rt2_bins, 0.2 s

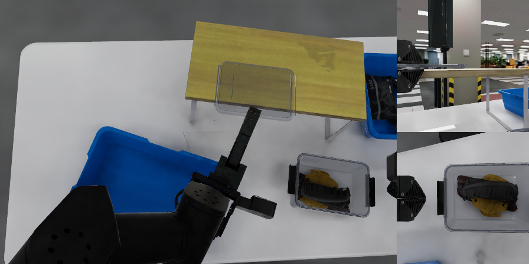R 431 -258 113, 1 0 -100, 99 -15 1, 0. L 579 65 173, 92 -40 0, 1 0 -100, 7. Camera 294 210 869, 33 -4 -94, 0 -100 4

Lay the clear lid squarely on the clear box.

0 128 128 128 128 128 128 255 128 128 131 128 128 128 255
